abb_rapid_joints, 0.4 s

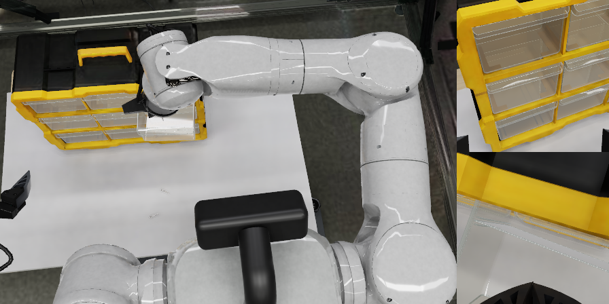R joints 5 -81 1 -95 171 18 -80, 366 132 300, 22 19 -96, 28 -95 -13, 1. L joints 131 -63 -167 -128 -17 49 -81, 258 418 330, 76 -30 -58, -37 -93 0, 80. Camera -34 34 1136, 34 -3 -94, -10 -99 0
T_ROB_R: MoveAbsJ [5.3,-81.3,1.0,-94.9,170.8,18.1,-79.9], vmax, fine, tool0;
T_ROB_R: g_MoveTo 0.7;
T_ROB_L: MoveAbsJ [130.7,-62.7,-166.6,-127.5,-17.0,48.9,-80.9], vmax, fine, tool0;
T_ROB_L: g_MoveTo 80.0;

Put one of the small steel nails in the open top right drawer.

T_ROB_R: MoveAbsJ [2.3,-81.2,-0.1,-92.0,173.9,5.9,-78.7], vmax, fine, tool0;
T_ROB_R: g_MoveTo 0.0;
